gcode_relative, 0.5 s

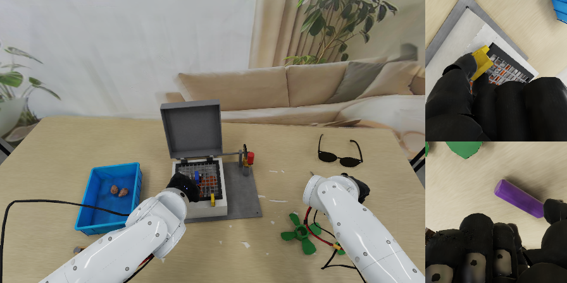R 463 -379 45, 29 8 -95, -28 96 0, 39, tips -23 -105 223, -16 -165 199, -1 -115 125, 6 -114 112, 16 -123 108. L 417 95 96, 1 0 -100, 99 -10 1, 7, tips 4 138 203, 8 147 185, 0 121 121, 2 119 99, 18 123 95. Camera 87 -23 721, 68 5 -74, 1 -100 -5

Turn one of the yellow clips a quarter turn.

T1 G91 G1 X0.0 Y0.0 Z0.0 A0.0 B0.0 C0.0 S42.4
T2 G91 G1 X1.8 Y0.9 Z0.7 A0.3 B0.0 C13.8 S29.0
T2 M100 (thumb) -8.3 -7.8 3.3
T2 M100 (index) -3.9 10.6 7.3
